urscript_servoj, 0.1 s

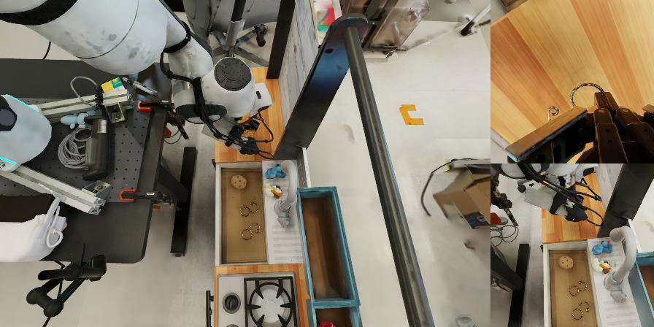R joints -8 53 19 -116 -10 168 -57, 544 159 163, 0 22 -98, -94 34 7, 5. Camera 592 -215 849, -3 33 -94, 100 8 0
servoj([-0.1444, 0.9256, 0.3237, -2.0170, -0.1776, 2.9405, -0.9907])
rq_move(240)

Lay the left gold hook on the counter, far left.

servoj([0.0790, 0.9364, 0.2508, -1.9712, -0.1399, 2.9876, -0.8022])
rq_move(254)
